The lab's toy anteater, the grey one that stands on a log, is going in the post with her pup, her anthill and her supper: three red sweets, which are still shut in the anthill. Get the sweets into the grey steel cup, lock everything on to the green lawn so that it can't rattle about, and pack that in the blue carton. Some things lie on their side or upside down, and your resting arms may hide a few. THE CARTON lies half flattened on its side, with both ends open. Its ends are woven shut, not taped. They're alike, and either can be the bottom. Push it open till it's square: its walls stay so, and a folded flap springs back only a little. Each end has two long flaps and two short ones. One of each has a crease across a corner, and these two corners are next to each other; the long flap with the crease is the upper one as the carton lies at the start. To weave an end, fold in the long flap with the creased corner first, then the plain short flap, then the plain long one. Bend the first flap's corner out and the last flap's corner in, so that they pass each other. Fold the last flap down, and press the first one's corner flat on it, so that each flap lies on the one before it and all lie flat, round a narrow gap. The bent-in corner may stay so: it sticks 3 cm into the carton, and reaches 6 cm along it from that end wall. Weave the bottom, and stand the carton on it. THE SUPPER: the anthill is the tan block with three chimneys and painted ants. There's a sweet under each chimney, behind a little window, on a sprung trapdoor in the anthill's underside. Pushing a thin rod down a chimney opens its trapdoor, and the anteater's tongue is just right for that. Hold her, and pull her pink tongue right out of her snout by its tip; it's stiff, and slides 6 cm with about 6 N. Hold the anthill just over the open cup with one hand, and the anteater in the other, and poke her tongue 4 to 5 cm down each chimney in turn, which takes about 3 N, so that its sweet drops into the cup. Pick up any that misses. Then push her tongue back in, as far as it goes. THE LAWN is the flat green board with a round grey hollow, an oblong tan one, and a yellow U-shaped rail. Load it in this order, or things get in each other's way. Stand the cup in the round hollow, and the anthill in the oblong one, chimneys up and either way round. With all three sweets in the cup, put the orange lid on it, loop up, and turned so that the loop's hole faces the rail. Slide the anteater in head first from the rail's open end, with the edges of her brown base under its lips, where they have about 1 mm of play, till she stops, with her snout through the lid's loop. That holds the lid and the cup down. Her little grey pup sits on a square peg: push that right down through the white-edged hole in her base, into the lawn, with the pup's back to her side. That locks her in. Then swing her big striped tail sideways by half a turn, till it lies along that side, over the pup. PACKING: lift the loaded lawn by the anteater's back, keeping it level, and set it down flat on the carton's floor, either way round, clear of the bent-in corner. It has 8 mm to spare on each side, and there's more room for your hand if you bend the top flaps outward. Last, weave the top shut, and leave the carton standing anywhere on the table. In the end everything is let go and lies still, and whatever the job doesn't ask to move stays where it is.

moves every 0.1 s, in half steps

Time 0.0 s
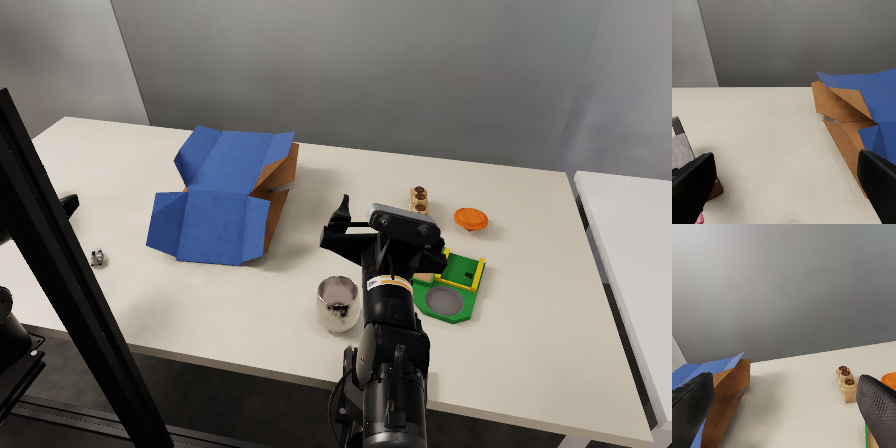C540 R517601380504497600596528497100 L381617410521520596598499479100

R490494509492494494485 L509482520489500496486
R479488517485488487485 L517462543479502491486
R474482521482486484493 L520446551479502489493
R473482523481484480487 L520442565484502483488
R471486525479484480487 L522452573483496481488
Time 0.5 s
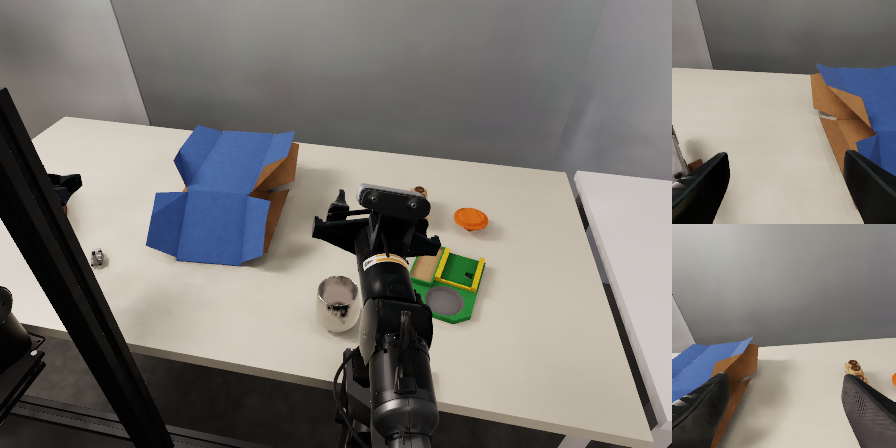C540 R512599384495508600598521503076 L384613418522535591598492480078

R481492517485490487494 L515466554489498486494
R492494508492494492500 L507474531498500492500
R497498503497498495500 L499484515503504495500
R490494511492494492500 L503480536496506491500
R478492522485490487488 L507478564488506484490
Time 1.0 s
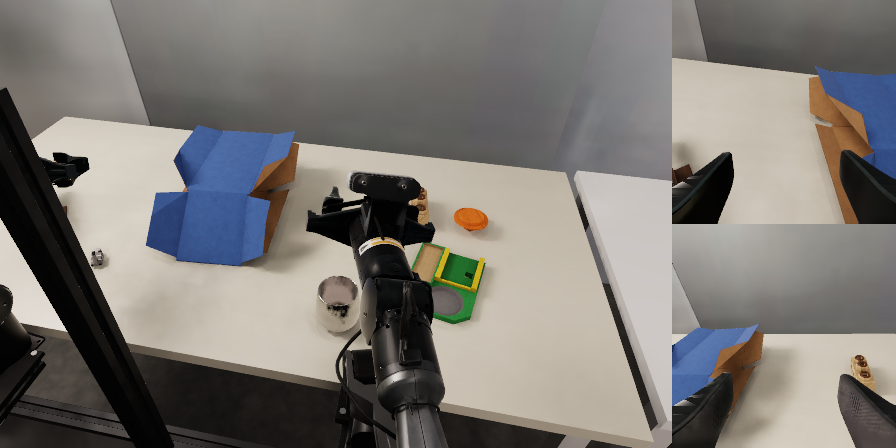C540 R510599386491515598598517507070 L385610425523540589597486482072

R470492528480486484488 L516478585483510479490
R468496530477484483495 L524482593482512477495
R465500533477486481489 L531486593484512477491
R463502534476488479489 L529498588482510477491
R463502534477488481494 L528506584480508478500
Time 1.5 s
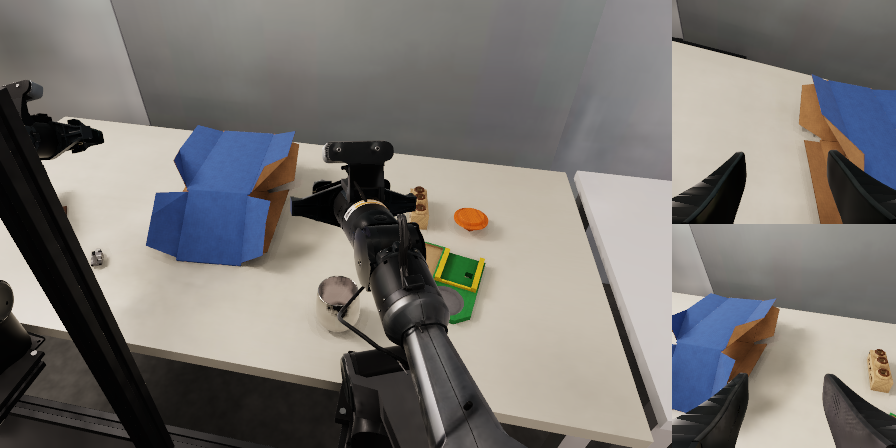C540 R502599392482533593598507517051 L388609443533549581593469481057

R461504536477492481488 L532512581480510476491
R458508539476494479488 L533516578480510476491
R462508540478496478495 L532518575480508476500
R459510543482496477488 L534522574480508476500
R453514542482494476488 L536526574479506474500
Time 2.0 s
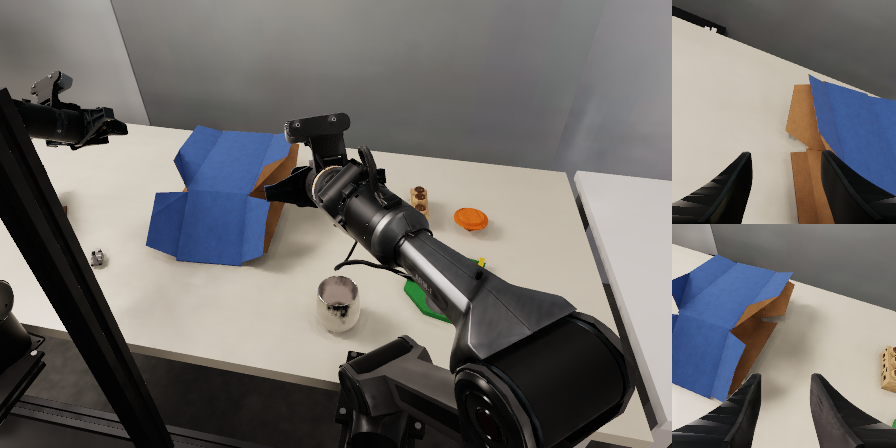C540 R492601400482550584597497523031 L394615459544555571587454483048

R450516541482494476494 L537528569479506474500
R446520540484496475487 L539528569481506474500
R439526537485496473487 L541528570481506474500
R439528537487498472494 L543528570481506474500
R436530534491498471491 L549524568485504471500
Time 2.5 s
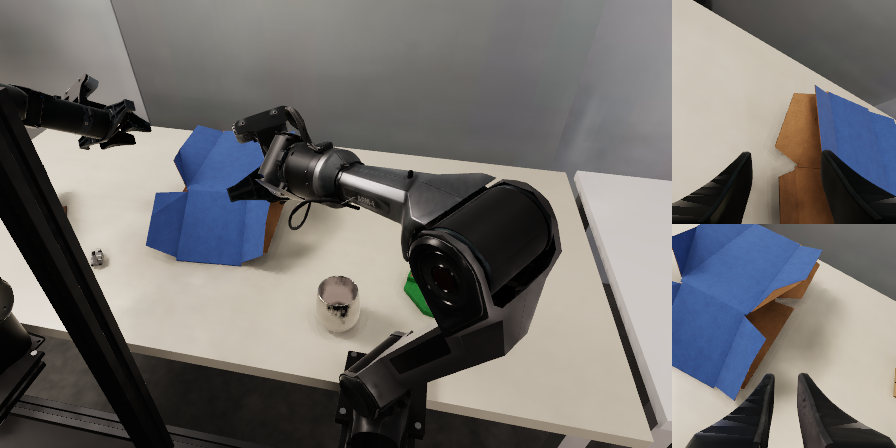C540 R478608407488564576594482530013 L400623474554557562578438489048

R435532530493498471491 L551522566487504470500
R435534528495500470500 L553520568489504470500
R458522520497500478500 L540510546492504477500
R459524516501500479496 L543506535496502482500
R452530514501500477500 L549506532499502486500
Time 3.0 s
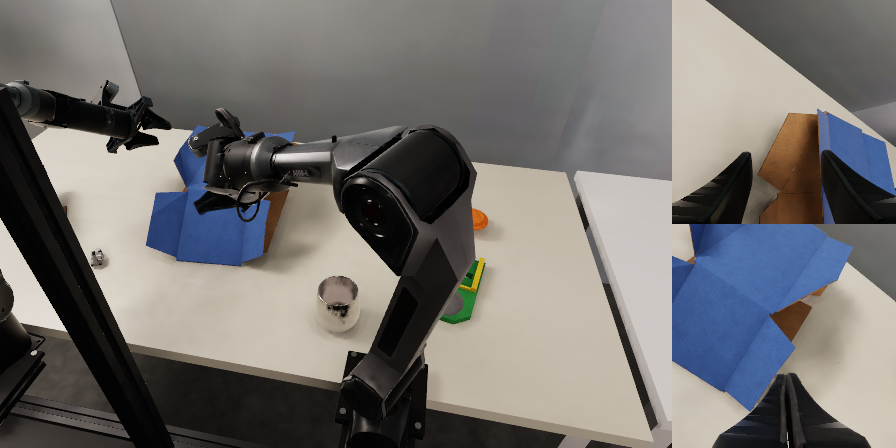C540 R465616411497568573588468534000 L407629485562553558568427494048

R442540514502500473500 L556510536499502486500
R458526512501502479500 L541506527500502490500
R461530507503502479500 L525500517501502494500
R458536506505502476500 L512494507
R448548504506500472500 L508492506
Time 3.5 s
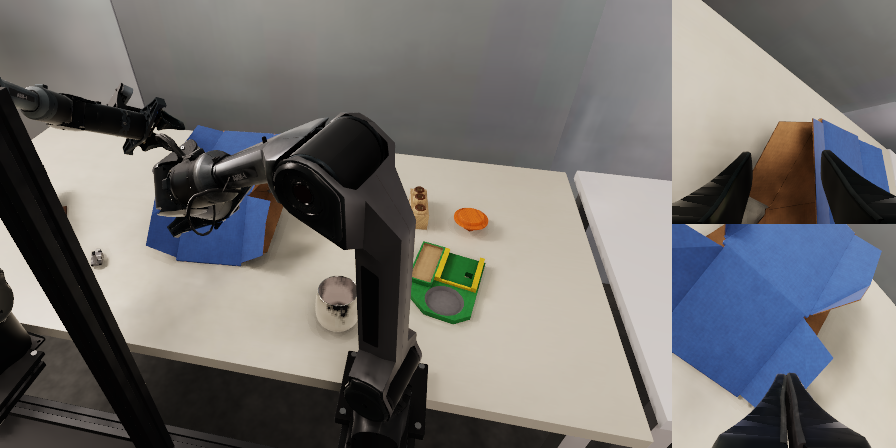C540 R454625411506568573581454536000 L412631489564551557565425494048

R464532504506500480500 L507492504
R467536502507500480500 L507492504
R467544500509502477500 L509492504
R462552497510502473500 L509492504
R473538498509502479500 L507492502
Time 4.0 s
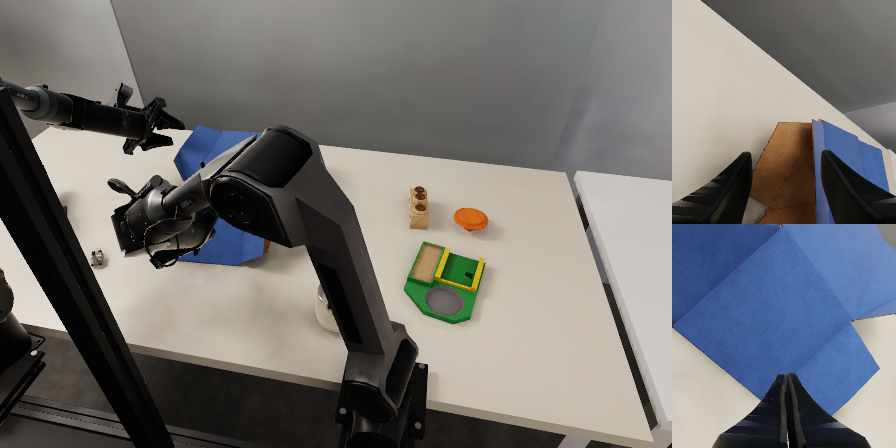C540 R445637410515565575572441537000 L412631489564551557565425494048

R481530498508502484500 L509492502
R490526500509502486500 L509492504
R492526500509502486500 L507492502
R494522499507502486500 L509492502
R496516501507502488500 L509492502
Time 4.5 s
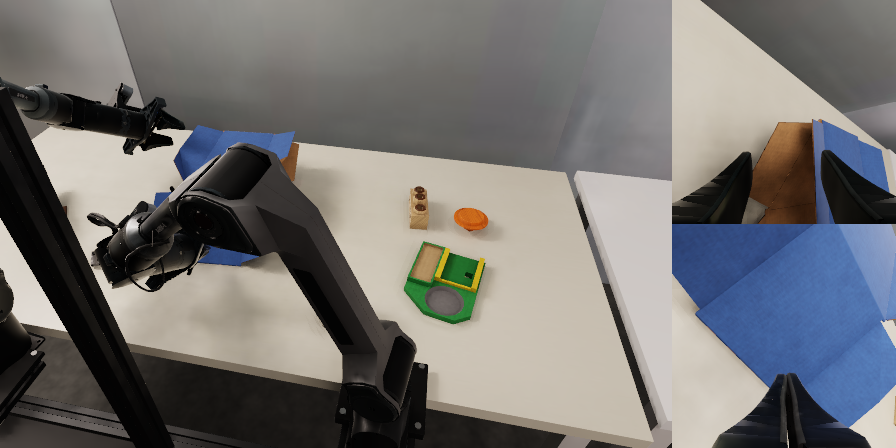C540 R442645408521561576565433536000 L412631489564551557565425494048

R497510503506502490500 L509492502
R499508502506502492500 L509492502
R499506502506502492500 L507492502
R499506502506502492500 L509492502
R497506503506502492500 L507492502
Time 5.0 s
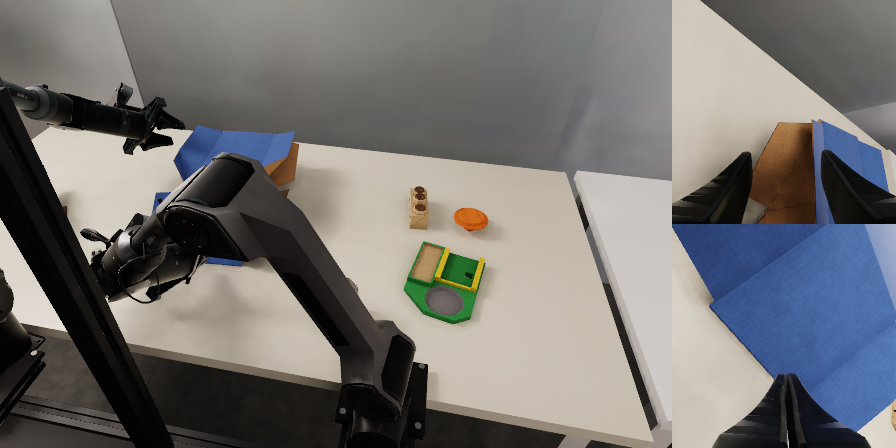C540 R441648407523560577562430536000 L412631489564551557565424494048

R499500504507504494500 L507492502
R501494506505504497500 L507492502
R504490507506504499500 L507494502
R504490507506502499500 L507494502
R504490507506502499500 L506496501
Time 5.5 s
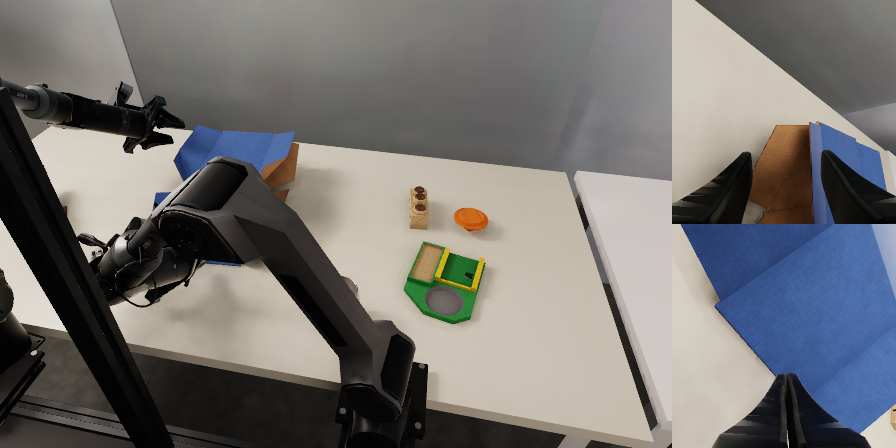C540 R440649407524559577561429535000 L412631489564551557565424494048

R504490507506502499500 L508498498
R505492505 L508498498
R505492505 L506498499
R505492505 L506498499
R505492505 L506498499
R505492505 L504498499
R505492505 L506498499
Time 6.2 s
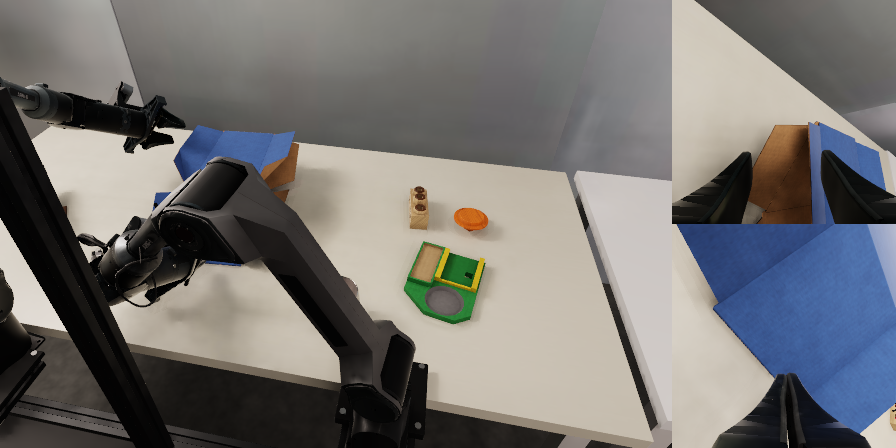C540 R440649407524558578561429534000 L412630489565550557565424494048

R505494505 L506498499
R503496503 L504498499
L506498499
L506498499
L504498499
R499506502503508512500 L532500505501502498500
R495514505506514525500 L558502509505504495500
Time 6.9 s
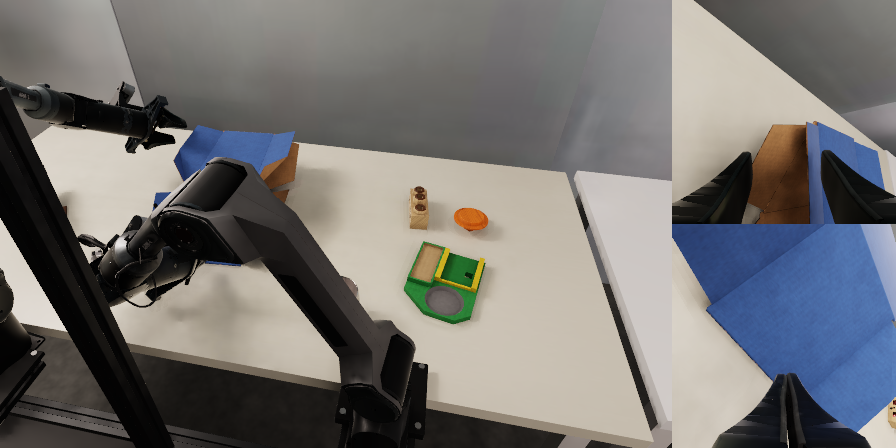C540 R441649408525557578563429531000 L415631490566550557564424493048

R492518508508518535500 L567508513505504497500
R490522509507520539500 L561514516506504499500
R490524509505518540500 L548516519
R492524508505516538500 L538518520
R494520508503512530500 L527514516
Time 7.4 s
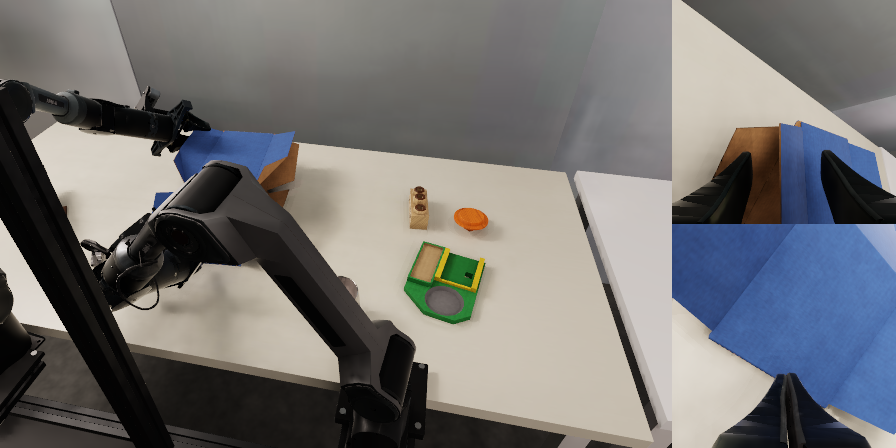C540 R439652409521557579583446517000 L426634492568548556562423490048

R498524507504510524500 L513506511
R500526508502508518500 L504500507
R502528508500508516500 L499498504
R501520506498504511500 L499498504
R503520505497502505500
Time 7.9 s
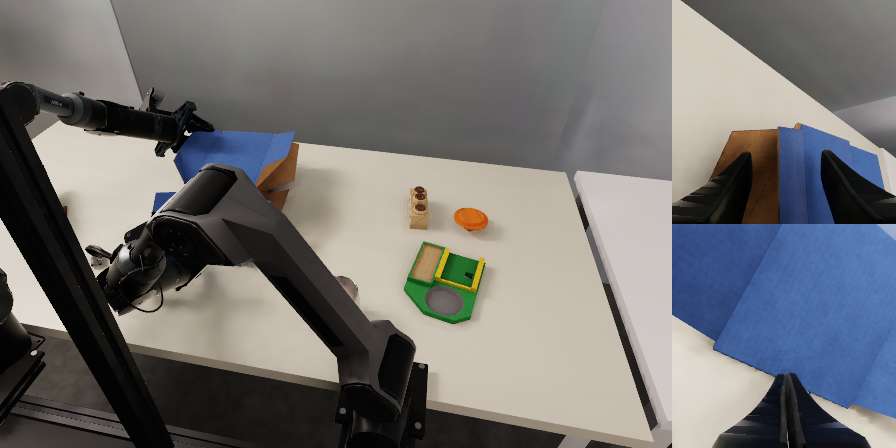C540 R438655410519557580589456511000 L427635493568548556563423490048

R504522507 L499500504
R506524509 L499500504
R504522507 L499498504
R501514506
R501510504
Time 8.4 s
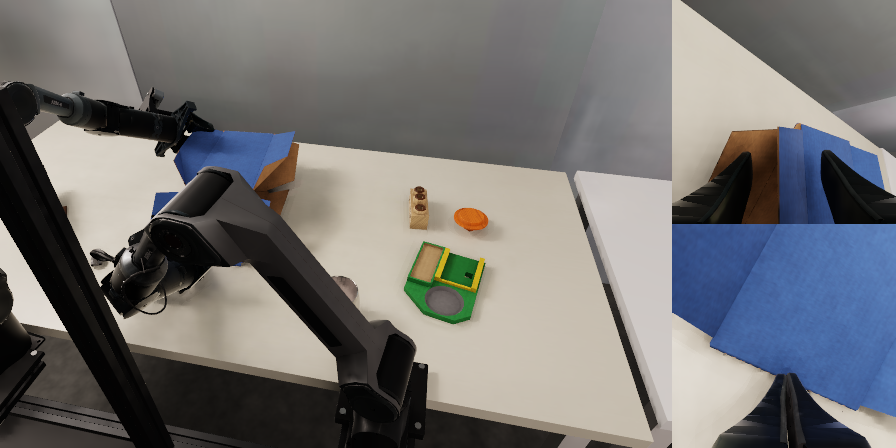C540 R438658411519558579589456511000 L427635493568548556563423490048

R501508504
R500506502
R500506502
R500506502
R500506502
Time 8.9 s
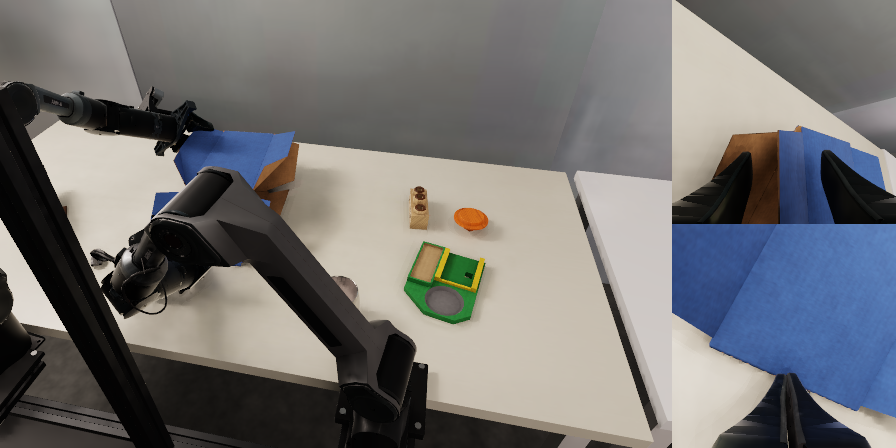C540 R438658411519558579589456511000 L427634493567548557563423490048

R500506502
R500504502
R502504501
hold
L502502500500500500460
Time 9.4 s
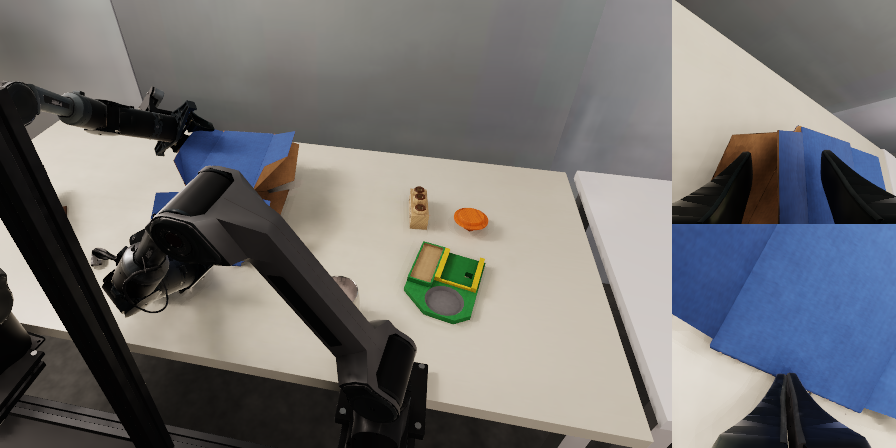C540 R438658411518558579589457511000 L427634493567548557563423490040

L502500500500500500460
L500500500500500500468
L500500500498500500488
L499504496
L499504496
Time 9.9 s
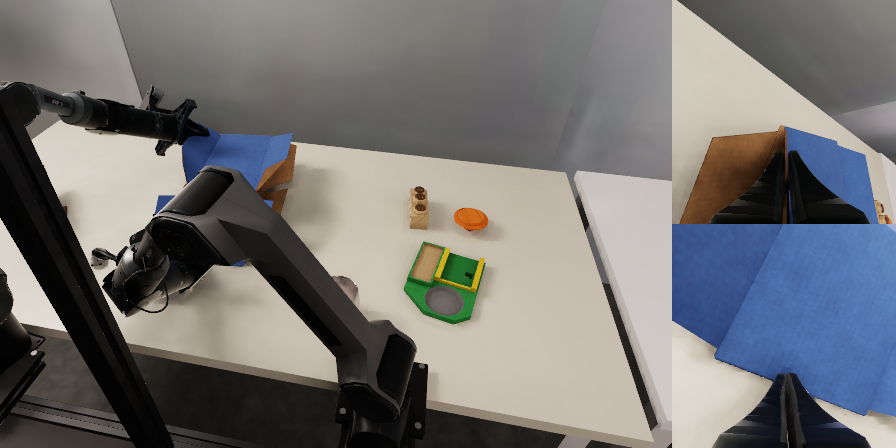C540 R438658411518558579589457511000 L427634494567547557562422492003

L499504496
L499504496
L501504496
L501504496
L501504496
L501504496503504503498
L499504496503504503498
L499504496503504503498
L501504496503504503498
L501504496503504503498
L501504496503504503498
L501504496503504503498
L499504496503504503498
L499504496503504503498
L499504496
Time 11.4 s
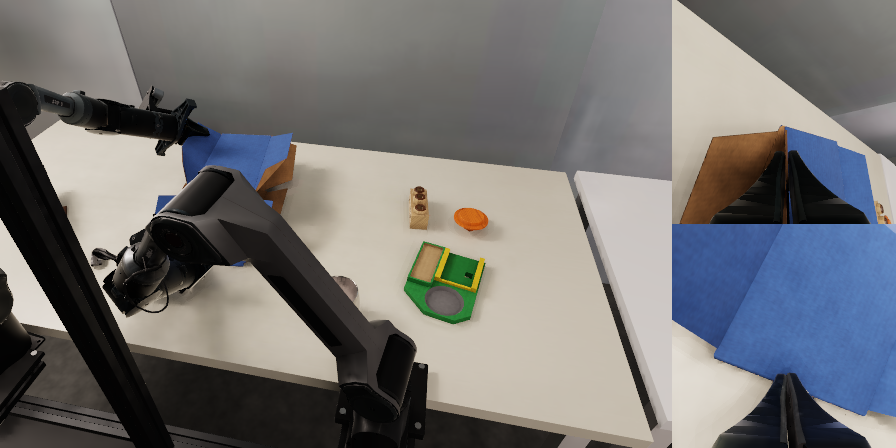C540 R438658411518558579589457512000 L427634494567547557562422492002

L504484483504504507498
L505464470504502509498
L508450457503502512498
L510446448500504510498
L508452440498504509498
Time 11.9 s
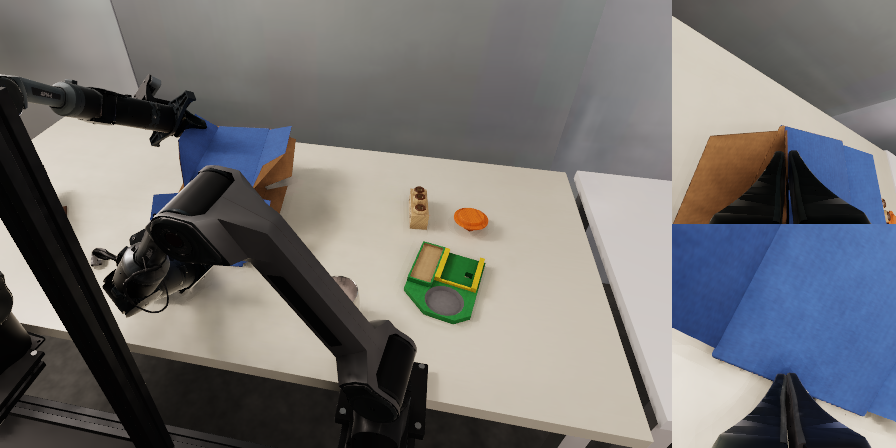C540 R438658411518558579589457512000 L427626489564550559567427489003

L503458434498502509498
L499466428498500511498
L497474427499500513498
L498484424496502511498
L499492426496502509498
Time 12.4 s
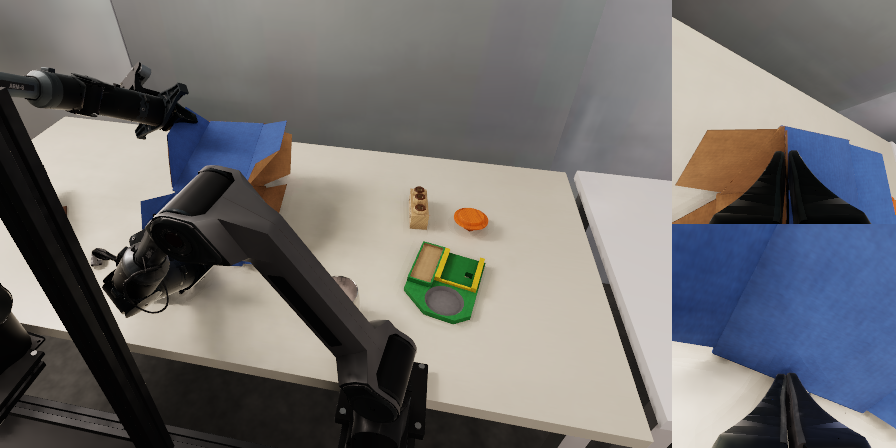C540 R438658411518559579589457512000 L426617477560553561572432488003

L502502440496502507498
L502508448496502507498
L501514452495502505498
L501516454495504505498
L501518463495504503498
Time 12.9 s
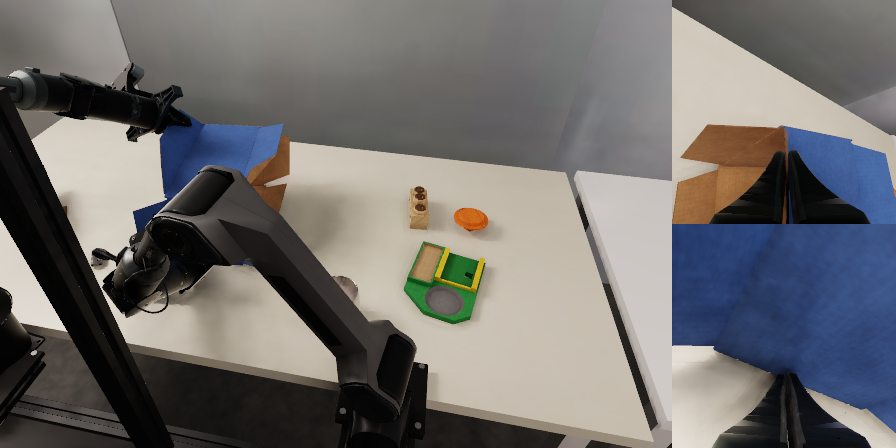C540 R438658411518559579589457512000 L426615469558554561574434488003

L502518467495504503498
L500520467495504503498
L500520467495504505498
L501518469497502505498
L499518469
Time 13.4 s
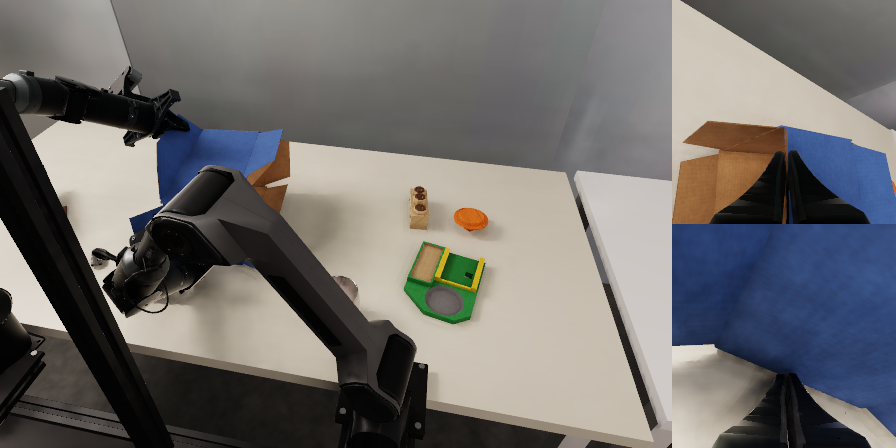C540 R438658411518559579589457512000 L426615465559555560574434488003

L500516473
L500516482
L499516488
L498516490
L498516490
